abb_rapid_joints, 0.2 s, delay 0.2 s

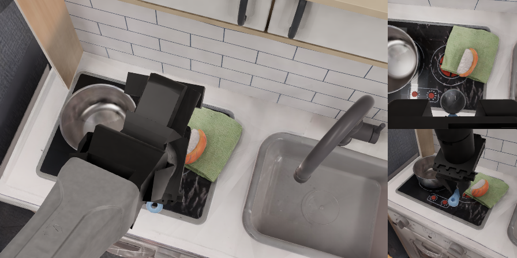R joints -8 94 63 -39 -5 -12, 321 -40 146, 35 3 -94, 8 -100 0, 15. Camera 177 -136 812, 34 10 -93, 28 -96 0
MoveAbsJ [-7.9,94.0,63.2,-39.0,-4.5,-11.6], vmax, fine, tool0;
g_MoveTo 15.1;

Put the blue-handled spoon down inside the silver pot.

MoveAbsJ [1.2,97.9,67.8,-38.2,2.4,5.8], vmax, fine, tool0;
g_MoveTo 0.0;
